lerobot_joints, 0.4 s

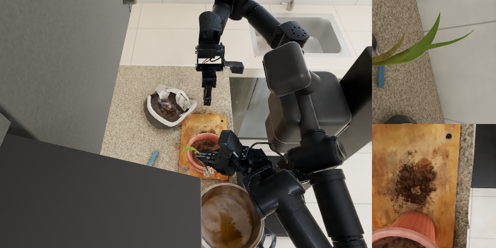R joints -96 -60 88 -129 -7 -22 73, 313 -85 219, 1 34 -94, -1 94 34, 37. L joints 45 79 71 -154 133 42 47, 341 204 289, 78 -33 -53, -38 -93 1, 5. Camera 383 551 1054, 1 -53 -85, -100 -2 0
{"right_j1.pos": -96.2, "right_j2.pos": -60.0, "right_j3.pos": 87.6, "right_j4.pos": -129.1, "right_j5.pos": -7.0, "right_j6.pos": -21.7, "right_j7.pos": 72.8, "right_grip.pos": 35, "left_j1.pos": 45.0, "left_j2.pos": 78.9, "left_j3.pos": 70.8, "left_j4.pos": -153.9, "left_j5.pos": 132.9, "left_j6.pos": 42.1, "left_j7.pos": 46.6, "left_grip.pos": 5}

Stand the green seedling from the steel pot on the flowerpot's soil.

{"right_j1.pos": -96.2, "right_j2.pos": -60.0, "right_j3.pos": 87.6, "right_j4.pos": -129.1, "right_j5.pos": -7.0, "right_j6.pos": -21.7, "right_j7.pos": 72.8, "right_grip.pos": 36, "left_j1.pos": 52.3, "left_j2.pos": 102.6, "left_j3.pos": 63.9, "left_j4.pos": -158.4, "left_j5.pos": 128.1, "left_j6.pos": 16.9, "left_j7.pos": 54.3, "left_grip.pos": 0}
